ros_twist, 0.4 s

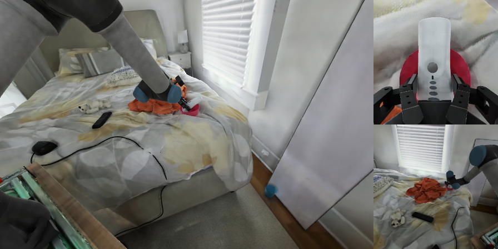R 745 55 48, 40 -40 -83, -71 -71 0, 53. Camera 126 -375 452, 66 48 -58, 53 -84 -8

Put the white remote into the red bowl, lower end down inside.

twist: {linear: {x: 0.001, y: 0.000, z: -0.016}, angular: {x: 0.00, y: 0.00, z: 0.00}}
gripper: {position: 0.013}
